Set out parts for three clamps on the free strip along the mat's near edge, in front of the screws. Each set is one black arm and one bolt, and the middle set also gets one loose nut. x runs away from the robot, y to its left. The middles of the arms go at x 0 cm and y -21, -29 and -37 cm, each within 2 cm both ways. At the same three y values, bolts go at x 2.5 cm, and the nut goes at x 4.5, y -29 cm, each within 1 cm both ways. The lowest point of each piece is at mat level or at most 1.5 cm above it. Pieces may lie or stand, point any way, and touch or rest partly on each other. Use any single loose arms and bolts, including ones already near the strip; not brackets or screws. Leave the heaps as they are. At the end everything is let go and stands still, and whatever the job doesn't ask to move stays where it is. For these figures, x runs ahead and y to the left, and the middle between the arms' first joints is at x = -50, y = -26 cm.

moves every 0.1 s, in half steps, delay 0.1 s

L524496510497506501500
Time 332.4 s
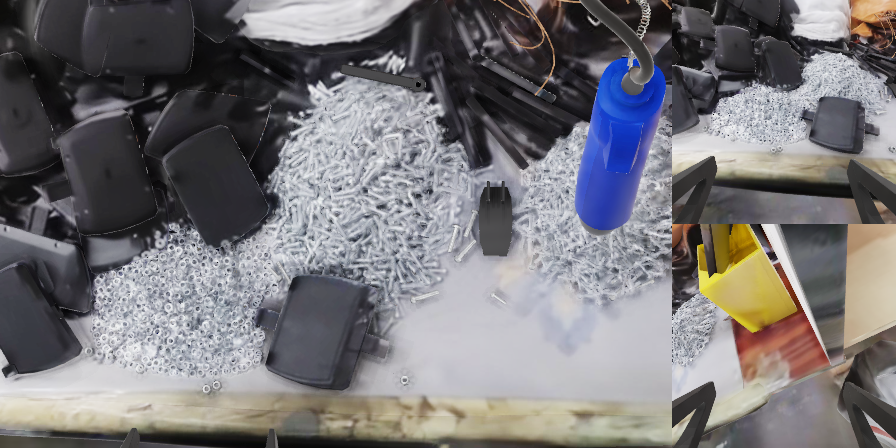C573 R564770287502563577586539466099e552782184 L449770289502536593600498499099e435781173

R504506498 L548498518492512502500
R504506498 L567496529489518503468
R503504499 L573504533486524503468
R503504499 L560514525486520503482
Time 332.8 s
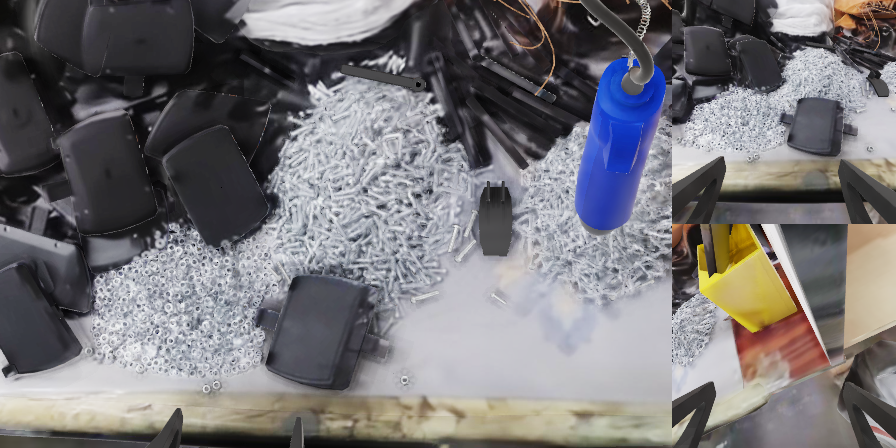C573 R564770287502563577586539466099e552782184 L455769292507541591600500492086e436781178

R503504499 L557518526486522503472
R503502499 L563520527485526505473
R503502499 L551516527487520506485
L542516523487518506491
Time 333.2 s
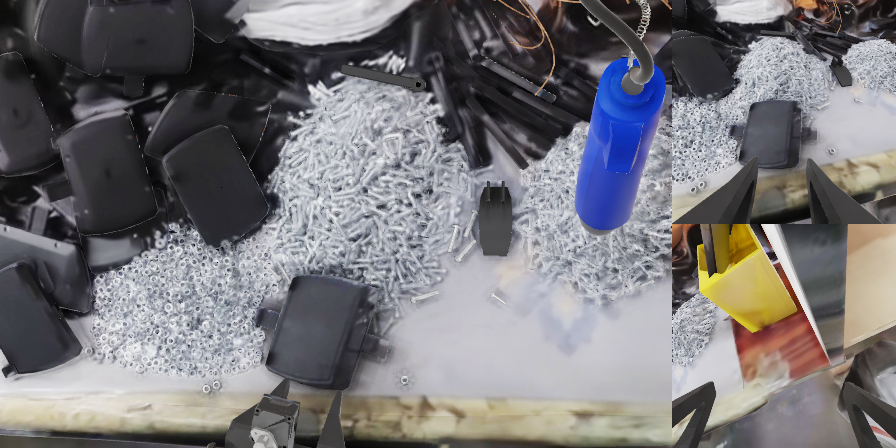C573 R564770287502563577586539466099e552782184 L469770297521549585597501475037e436780189

R501504498 L543522517487518506491
R501504498 L538520519490516505495
L531518514489514503500
L523522509491510504500
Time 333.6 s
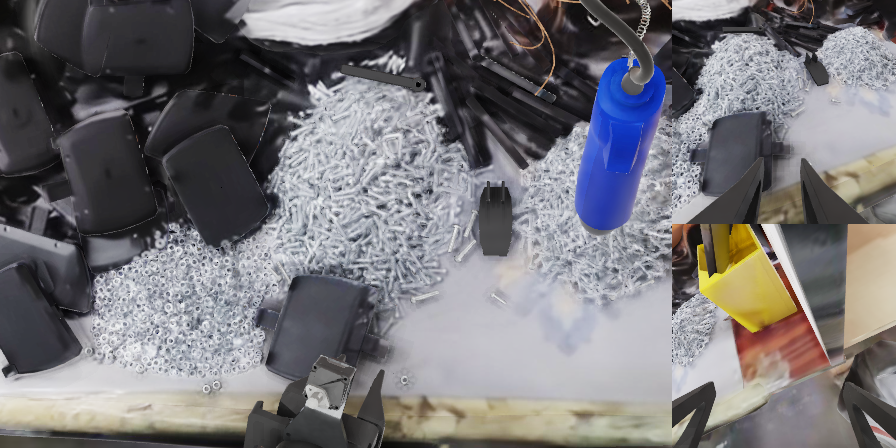C573 R564770287502563577586539466099e552782184 L478772301530556577593502463027e436778198

L517522506493506503500
L516524501494504501500
L516520501497504501500
L514518499496506502500
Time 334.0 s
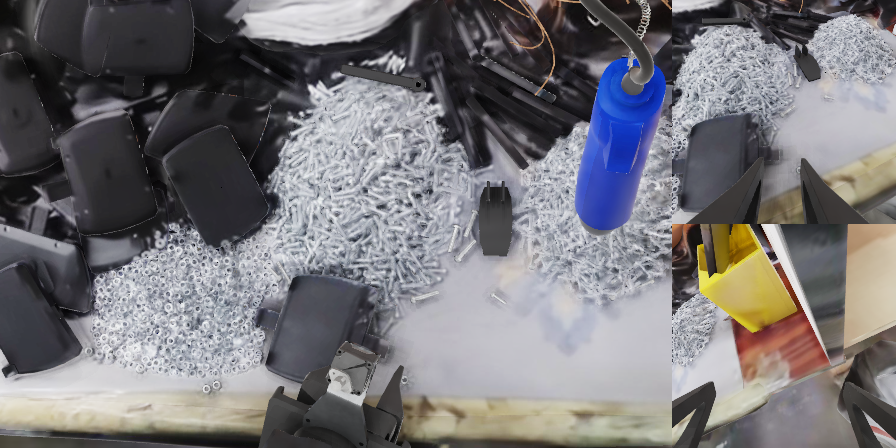C573 R564770287502563577586539466099e552782184 L481775302532559574591502459027e436778200

L514518499494506501500
L514516504
L511514502
L510510499
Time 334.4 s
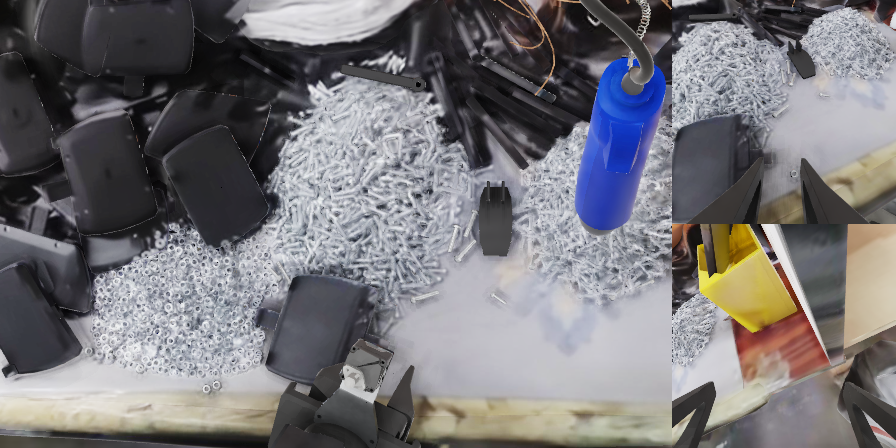C573 R564770287502563577586539466099e552782184 L483777303533560573590503457027e436777201

L508506498
L508506498
L508506498
L508506498
L506506499
L503504499
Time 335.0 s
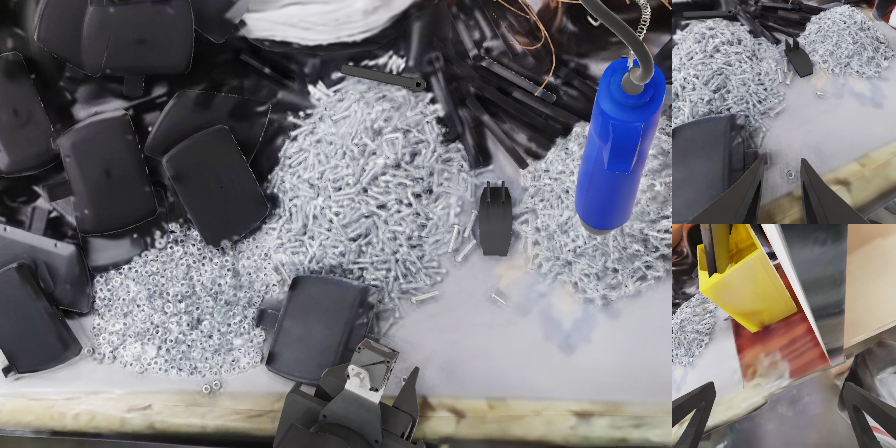C573 R564770287502563577586539466099e552782184 L484777303533560572590502456027e437777201

hold
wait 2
L506516501496500500500
L511530505493500500500
L509534496492502502500
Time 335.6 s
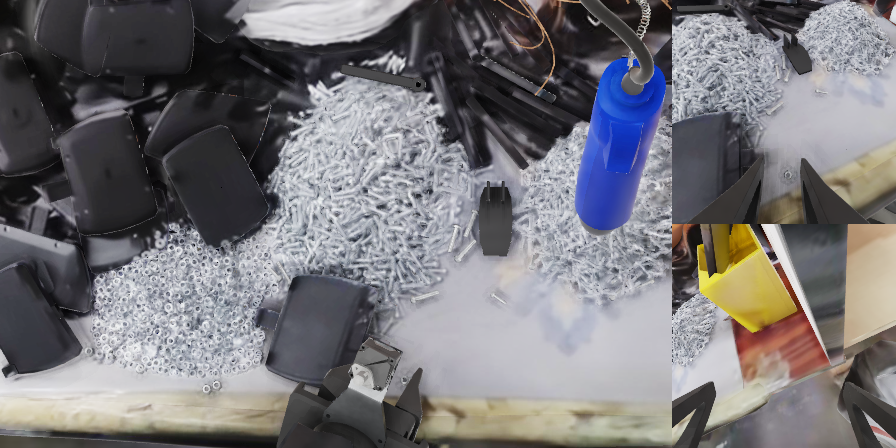C573 R564770287502563577586539466099e552782184 L485779303534562571590501456027e437778201

L503528488493502500500
L497522486
L496518488496498502500
L495524485494498501500
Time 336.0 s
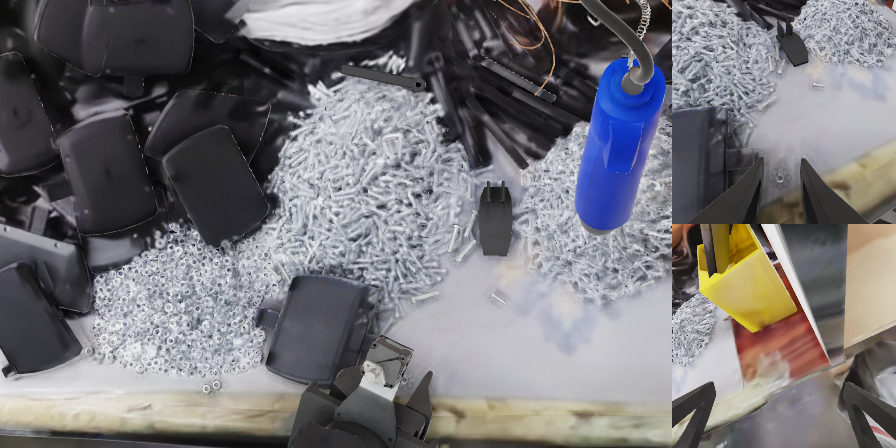C573 R564770287502563577586539466099e552782184 L486782303534563570590500456027e438778202

L498522485
L498518487494500501482
L497520486494500501482
L499518486494502501482
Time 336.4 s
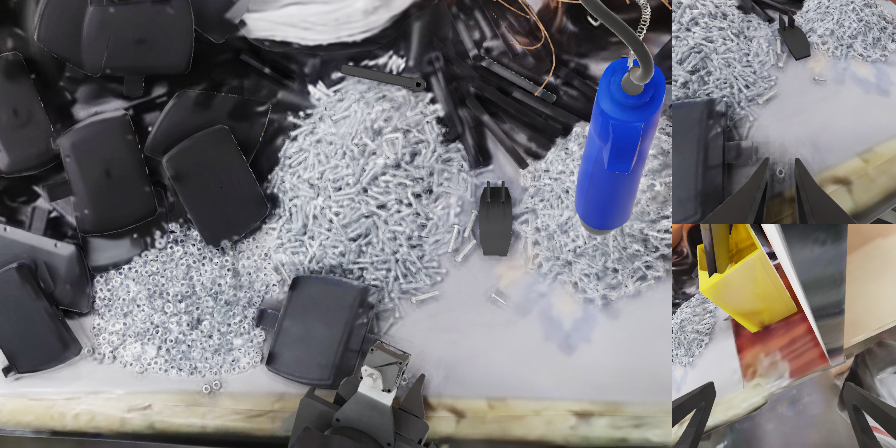C573 R564770287502563577586539466099e552782184 L486783302534564570590500457013e438778201

L501518487494502501492
L498520487494500501495
L498520487494500501495
L498520487494500501495
L500494507502502501495
L500468523506502501495
L500454535511500502495
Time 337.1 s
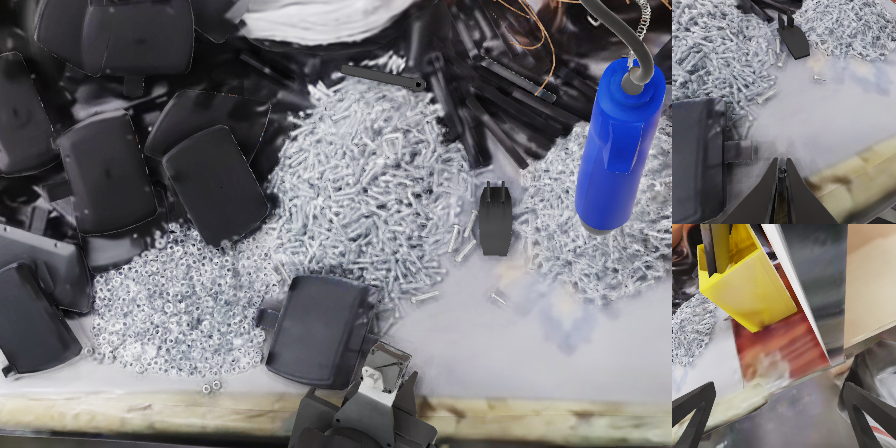C573 R564770287502563577586539466099e552782184 L486783302534564569590500456006e438778201

L499446539513500498495
L499456521508500498495
L495468504
L497478501
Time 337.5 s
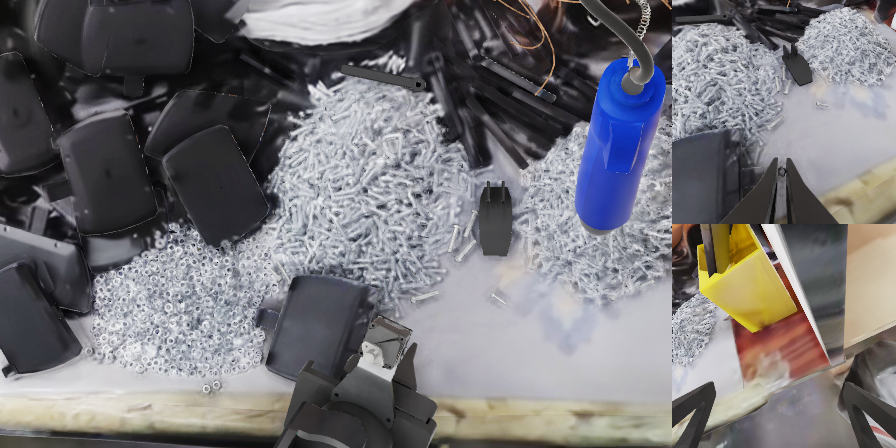C573 R564770287502563577586539466099e552782184 L486778306534562571590502456006e438777205

L498482503
L498482503
L498482503
L498482503
L498482503
L498482503
L498486503
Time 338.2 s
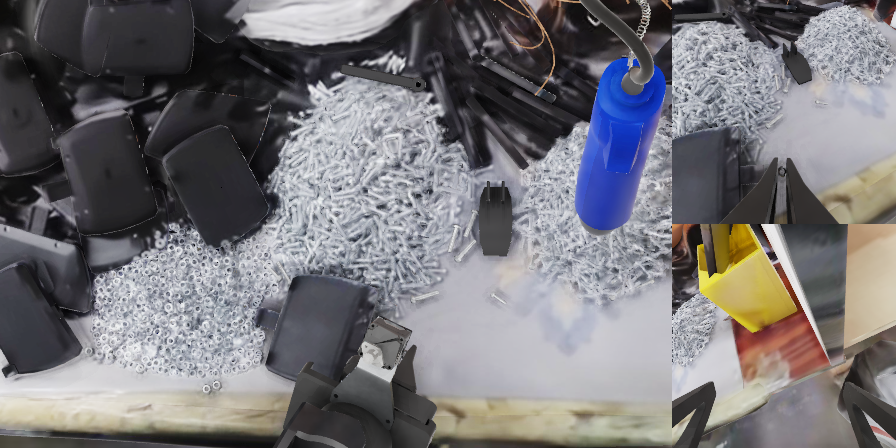C573 R564770287502563577586539466099e552782184 L486777306534562571590502456006e438777205

L499492502
L499494502
L499496502
L499496502
hold
L499496502
L499496502
L499496502
hold
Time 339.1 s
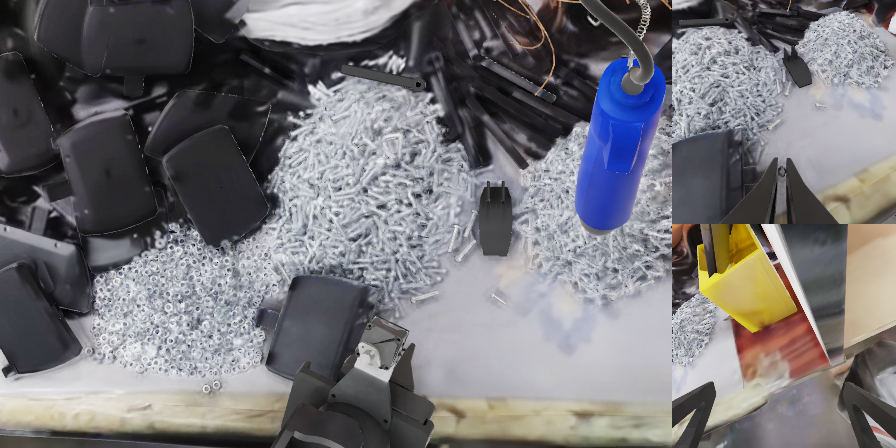C573 R564770287502563577586539466099e552782184 L486776306534561572590502456006e438776205

hold
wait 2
L520500505
L543498510
L569506514501502498495
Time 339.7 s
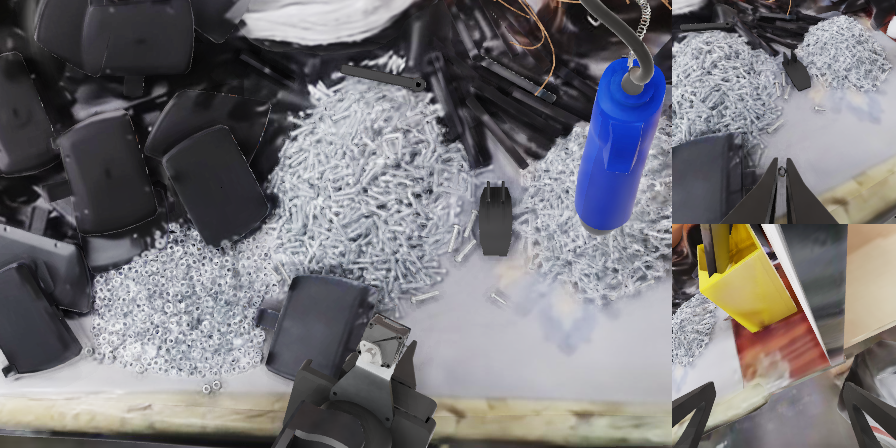C573 R564770287502563577586539466099e552782184 L487774307534560572590502456006e440776206

L579518513
L566534508496502500495
L563534508e522494518
L559532508497500501495e515492521
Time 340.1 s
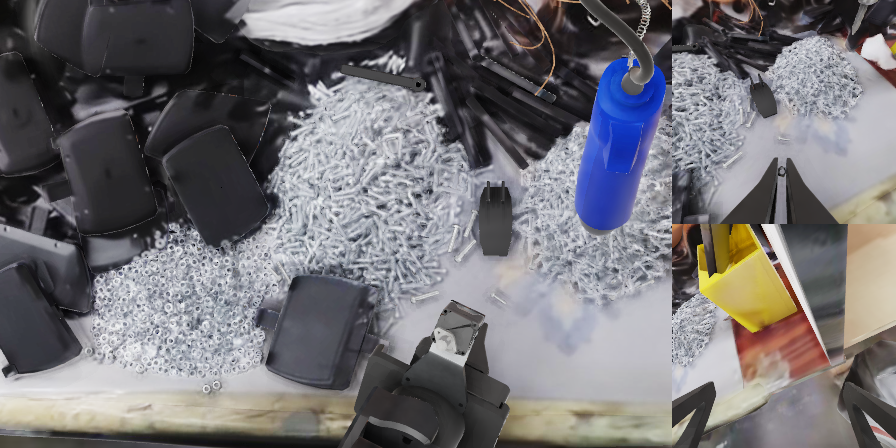C573 R564770287502563577586539466099e552782184 L500774309536557574590501456006e448776210

L554528508
L541526502
L532528501497502501495
L524528503e496494514
